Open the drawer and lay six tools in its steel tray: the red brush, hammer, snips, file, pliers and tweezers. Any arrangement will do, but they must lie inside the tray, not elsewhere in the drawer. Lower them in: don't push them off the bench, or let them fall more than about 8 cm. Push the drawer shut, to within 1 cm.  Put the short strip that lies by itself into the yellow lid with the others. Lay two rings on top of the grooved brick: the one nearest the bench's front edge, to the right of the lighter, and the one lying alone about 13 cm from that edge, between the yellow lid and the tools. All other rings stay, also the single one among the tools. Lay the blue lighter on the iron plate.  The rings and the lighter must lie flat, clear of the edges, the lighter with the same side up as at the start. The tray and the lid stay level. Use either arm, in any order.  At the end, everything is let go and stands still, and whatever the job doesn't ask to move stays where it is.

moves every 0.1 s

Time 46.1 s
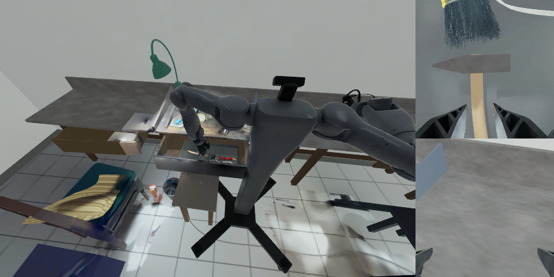C546 R689640449480557580597502523082e680606323 L493740434521598504467511406021e469600421

L498501499e507498510
L499500499
hold
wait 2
L499488499
L500477499
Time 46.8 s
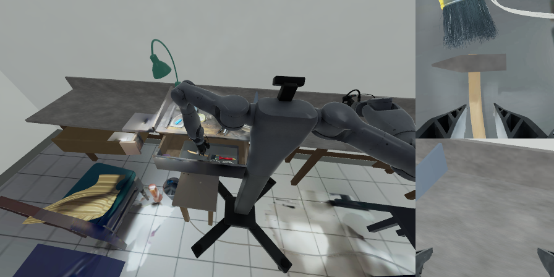C546 R689640449480557580597502523082e680606323 L492737434521598503466510407021e470596422

L500461500
L500451499
L501442501501493500500
L500437501500488501500e516435493
L500435503498480503500e525432494
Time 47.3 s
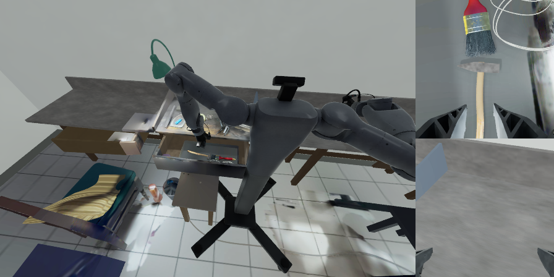C546 R689640449480557580597502523082e680606323 L493711432520598503480507402021e470573414

L500435504497472505500
L515448518497470506500
L529461532497470505500
L543477543498471503500
L547489546498472504500
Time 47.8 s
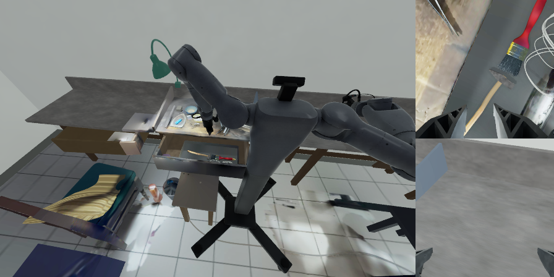C546 R689640449480557580597502523082e680606323 L504691445506600504538501407021e478558412

L549496547497471503500
L549498546497471502500
L545504543497474502500
L540509538497478502500e542509547
L525516524498489502500e536506535
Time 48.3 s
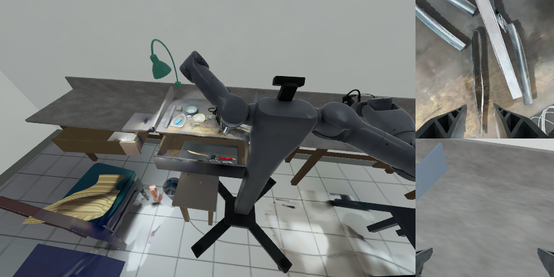C546 R689640449480557580597502523082e680606323 L525692466501600500576499435021e485569430

L511521513
L503514503
L501504501
hold
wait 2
L500511502
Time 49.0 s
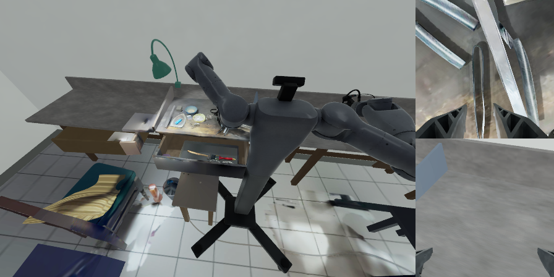C546 R689640449480557580597502523082e680606323 L527697468500600500577500436021e490572435

L500521502
L499520499
L500514499
L500507500500500500478
L500502500500500500478
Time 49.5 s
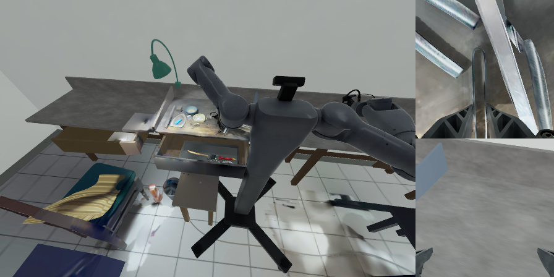C546 R689640449480557580597502523082e680606323 L527704467500600499577500436011e492576438

L500500501501500500489
L500500501501500500490
L500488500500500500490
L501476500
L500464501
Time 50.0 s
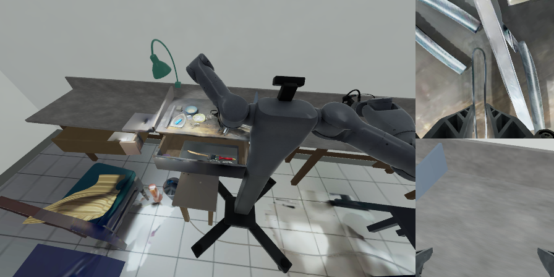C546 R689640449480557580597502523082e680606323 L527697468499600500577500436010e491572436

L500458500
L500474501
L501492501e502491497
L499500498e504495500
hold
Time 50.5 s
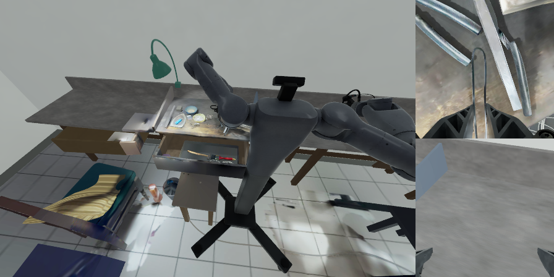C546 R689640449480557580597502523082e680606323 L527688468500600500577500436010e489566431

hold
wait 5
L489500489498507499490
L478500479495514498490
L465500467492519497491
L458500461491524497491e485489478
